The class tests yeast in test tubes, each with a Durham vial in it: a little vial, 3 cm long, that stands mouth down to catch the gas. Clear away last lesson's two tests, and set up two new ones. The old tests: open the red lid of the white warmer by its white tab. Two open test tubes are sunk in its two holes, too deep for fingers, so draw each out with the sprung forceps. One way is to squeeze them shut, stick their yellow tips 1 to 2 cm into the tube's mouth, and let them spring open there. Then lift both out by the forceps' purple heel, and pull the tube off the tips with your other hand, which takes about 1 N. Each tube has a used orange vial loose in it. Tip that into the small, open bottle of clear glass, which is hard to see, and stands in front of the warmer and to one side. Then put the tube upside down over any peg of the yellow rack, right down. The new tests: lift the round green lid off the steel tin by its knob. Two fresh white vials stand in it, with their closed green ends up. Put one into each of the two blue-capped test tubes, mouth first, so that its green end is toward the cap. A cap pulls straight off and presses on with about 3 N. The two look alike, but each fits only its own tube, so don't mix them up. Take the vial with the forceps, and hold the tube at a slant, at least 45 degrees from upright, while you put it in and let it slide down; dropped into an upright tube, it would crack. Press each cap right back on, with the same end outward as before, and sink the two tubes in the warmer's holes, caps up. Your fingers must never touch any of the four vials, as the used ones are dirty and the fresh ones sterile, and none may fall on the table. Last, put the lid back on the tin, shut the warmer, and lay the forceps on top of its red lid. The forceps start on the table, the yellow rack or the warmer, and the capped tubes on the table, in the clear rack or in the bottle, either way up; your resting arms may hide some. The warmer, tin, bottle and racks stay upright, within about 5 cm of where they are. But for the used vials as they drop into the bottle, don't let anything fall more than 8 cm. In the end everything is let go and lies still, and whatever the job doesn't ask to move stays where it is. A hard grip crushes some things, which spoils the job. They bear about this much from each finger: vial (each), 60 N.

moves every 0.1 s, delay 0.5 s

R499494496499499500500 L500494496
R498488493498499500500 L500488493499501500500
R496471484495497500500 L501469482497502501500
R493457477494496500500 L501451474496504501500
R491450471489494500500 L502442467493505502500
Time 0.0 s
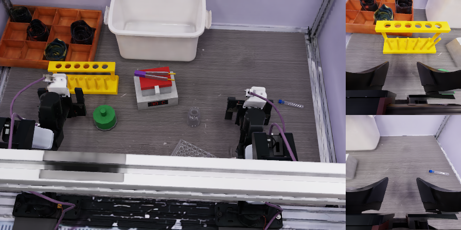C560 R563797433508521597600500492086 L416803441503535594600497498086

R489451467485493500500 L502443465490506502500
R488465460478492499500 L503453457484507504500
R487476454473492499500 L503463449480507505500
R487482450472492499500 L503465445479508505500
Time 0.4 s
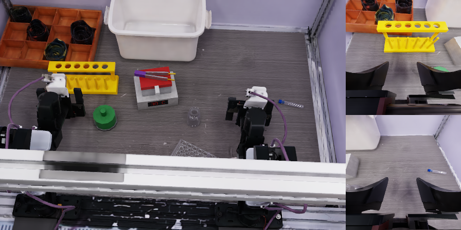C560 R563792430507522597600500493086 L416799438503536593600497498086

R486479449474492499500 L503464444480508505500
R485477445475491500500 L502466442481509505500
R483474442476490500500 L503467439481509505500
R483474439476489500500 L503469436482509504500
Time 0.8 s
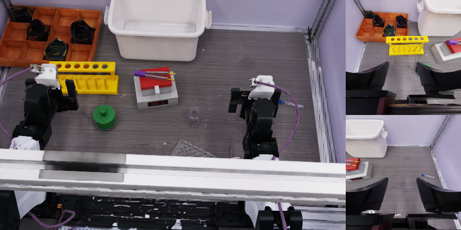C560 R561769423503523597600499497086 L416775430506535594600497494086

R483476438477489500500 L503468434482510504500
R485486447480490500500 L501478444485508504500
R488496457482492500500 L500487454487507503500
R491506472485494500500 L500499470490505503500
